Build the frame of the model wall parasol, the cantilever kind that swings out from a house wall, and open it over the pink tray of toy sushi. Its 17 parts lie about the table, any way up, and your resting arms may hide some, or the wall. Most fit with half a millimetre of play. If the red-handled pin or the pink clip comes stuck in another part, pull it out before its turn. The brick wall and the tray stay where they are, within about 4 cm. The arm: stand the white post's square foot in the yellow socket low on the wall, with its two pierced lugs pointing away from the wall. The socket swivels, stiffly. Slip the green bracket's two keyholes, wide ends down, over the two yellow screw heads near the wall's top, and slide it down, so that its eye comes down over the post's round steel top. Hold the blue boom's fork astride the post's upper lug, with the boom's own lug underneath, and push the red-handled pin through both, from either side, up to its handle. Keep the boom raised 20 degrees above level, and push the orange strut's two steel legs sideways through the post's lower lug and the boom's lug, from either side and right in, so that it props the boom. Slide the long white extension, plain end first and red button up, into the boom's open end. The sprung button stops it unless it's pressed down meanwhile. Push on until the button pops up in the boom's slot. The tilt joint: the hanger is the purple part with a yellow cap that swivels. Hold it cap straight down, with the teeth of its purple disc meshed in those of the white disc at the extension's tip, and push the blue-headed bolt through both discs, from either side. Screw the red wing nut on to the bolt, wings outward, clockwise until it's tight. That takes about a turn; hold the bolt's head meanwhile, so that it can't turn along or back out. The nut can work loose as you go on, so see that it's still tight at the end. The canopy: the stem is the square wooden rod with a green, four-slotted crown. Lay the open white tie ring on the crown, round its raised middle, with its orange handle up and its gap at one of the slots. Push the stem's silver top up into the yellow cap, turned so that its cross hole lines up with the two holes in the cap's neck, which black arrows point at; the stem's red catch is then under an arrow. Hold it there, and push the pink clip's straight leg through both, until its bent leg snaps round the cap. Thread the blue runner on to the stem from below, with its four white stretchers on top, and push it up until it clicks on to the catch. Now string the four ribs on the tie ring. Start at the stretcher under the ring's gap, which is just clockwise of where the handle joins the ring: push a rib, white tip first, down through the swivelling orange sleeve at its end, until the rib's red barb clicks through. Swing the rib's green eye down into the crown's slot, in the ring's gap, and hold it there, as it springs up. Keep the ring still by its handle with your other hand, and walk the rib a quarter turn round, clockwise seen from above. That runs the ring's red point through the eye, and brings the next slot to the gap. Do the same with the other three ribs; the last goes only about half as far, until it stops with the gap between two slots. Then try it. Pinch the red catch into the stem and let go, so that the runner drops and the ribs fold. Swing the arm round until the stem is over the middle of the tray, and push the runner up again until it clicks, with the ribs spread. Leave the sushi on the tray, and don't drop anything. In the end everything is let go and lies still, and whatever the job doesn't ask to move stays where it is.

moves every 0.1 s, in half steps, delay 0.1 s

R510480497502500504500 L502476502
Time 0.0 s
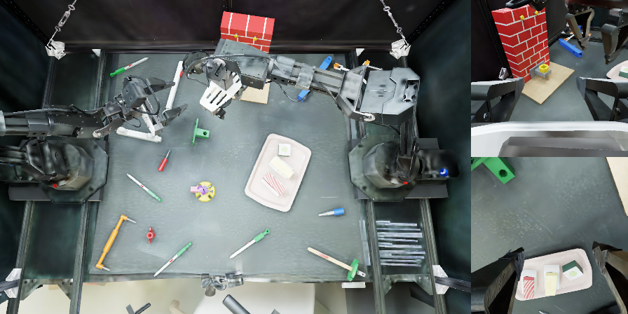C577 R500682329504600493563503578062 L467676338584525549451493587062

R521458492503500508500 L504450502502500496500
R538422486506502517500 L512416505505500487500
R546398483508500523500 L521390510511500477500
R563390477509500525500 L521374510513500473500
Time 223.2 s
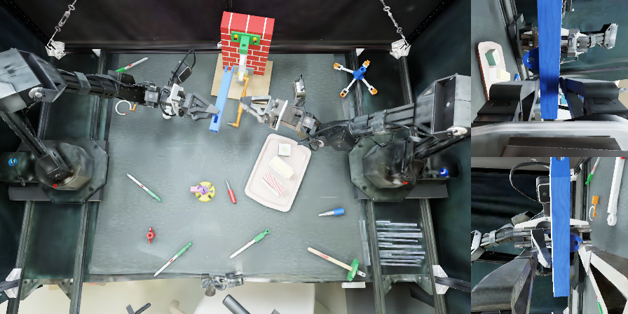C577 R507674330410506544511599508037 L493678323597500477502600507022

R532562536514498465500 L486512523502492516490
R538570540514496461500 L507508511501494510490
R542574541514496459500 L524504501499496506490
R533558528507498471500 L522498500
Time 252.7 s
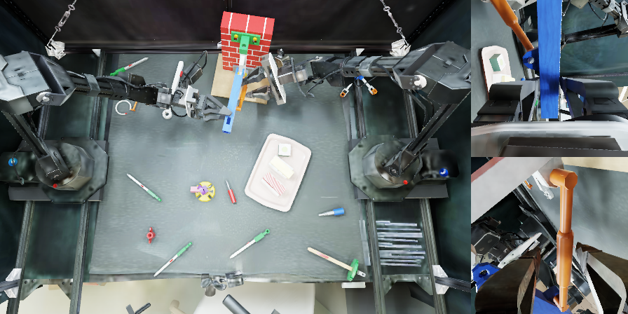C577 R508693348410543493541577451031 L502680323598503480498600507022

R506506499
R506506499
R526490501
R548474505500500500500
R564452503508502503500
R570440499518506502500
R552440479530506501500
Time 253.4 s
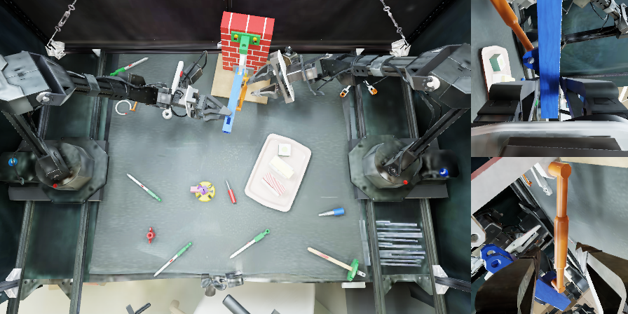C577 R516687348410543495540579454031 L502680323598503480498600507022

R534444465540506500500
R525452454542508498500
R524458448542508498500
R532466445543508495507
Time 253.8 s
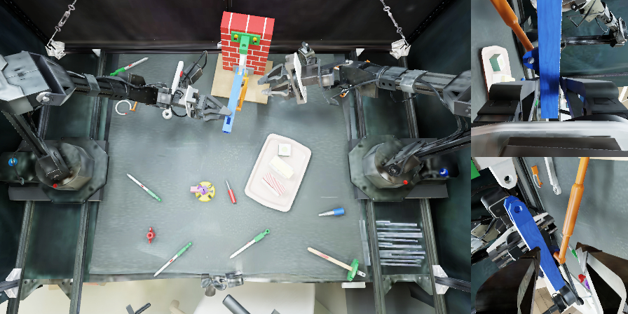C577 R521677341410542509539589475031 L502680323598503480498600507022

R542472444541508492507
R545480457541508488508
R544490466540508486505
R538496486538508482507
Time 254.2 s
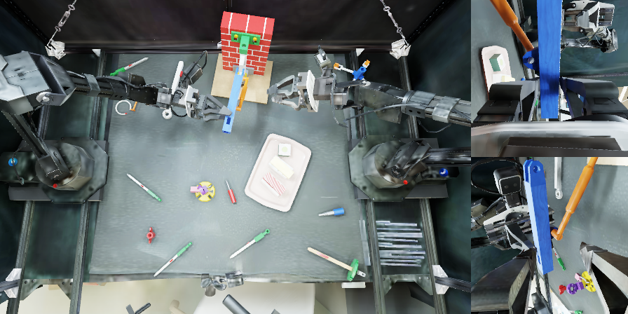C577 R528672333412542524543590499041 L502680323598503480498600507022

R533500495536508480505
R523500509535506476506
R517498512533504473500
R510492519535502472500
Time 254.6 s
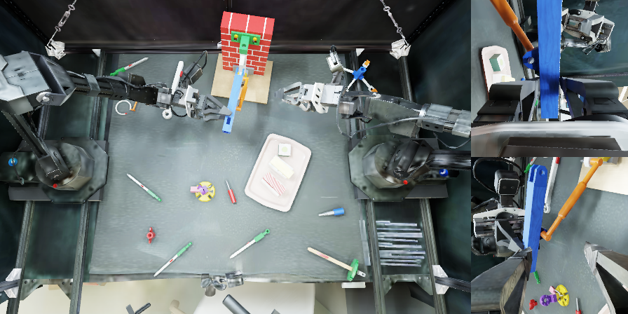C577 R532671333419547536555582517048 L502680323598503480498600507022

R501482524535500472500
R495478528535498470500
R491476529534498467500
R487478529528498465500
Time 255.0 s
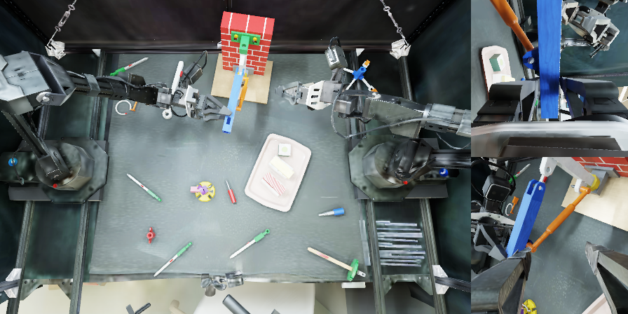C577 R532668337427551546568564537048 L502680323598503480498600507022

R483476530524498466500
R479478530522496464500
R477476530522494464500
R475476529522492462500
